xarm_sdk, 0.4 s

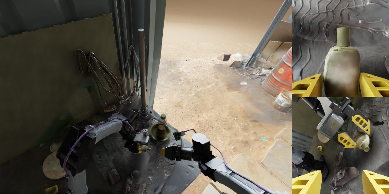R 216 -62 165, 23 92 -31, 48 -38 -79, 43. L 267 54 76, -22 -57 -79, -97 24 10, 38. Camera -95 25 867, 69 2 -73, 4 -100 2
right.set_servo_cartesian([216.4, -62.2, 164.7, -111.4, -32.1, -2.3])
right.set_gripper_position(396)
left.set_servo_cartesian([266.8, 53.8, 76.2, 172.7, -37.5, -99.4])
left.set_gripper_position(347)

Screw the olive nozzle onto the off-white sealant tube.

right.set_servo_cartesian([213.5, -61.0, 170.2, -111.0, -32.8, -0.4])
right.set_gripper_position(405)
left.set_servo_cartesian([271.2, 51.0, 35.1, 179.5, -24.2, -103.8])
left.set_gripper_position(0)
